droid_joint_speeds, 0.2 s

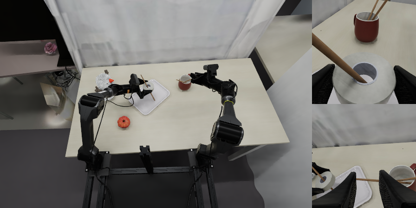R joints -22 83 -58 75 49 -75, 401 -272 287, 76 50 -41, 36 -86 -37, 29. L joints -15 128 -75 78 -52 -45, 440 0 130, 31 -89 -33, -94 -33 2, 74. Camera -187 -41 1041, 48 -1 -88, -4 -100 -1

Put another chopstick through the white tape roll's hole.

[-0.26, 0.28, -0.06, 0.12, 0.00, 0.01, 0.70, 0.00, 0.00, 0.00, 0.00, 0.00, 0.00, 0.67]
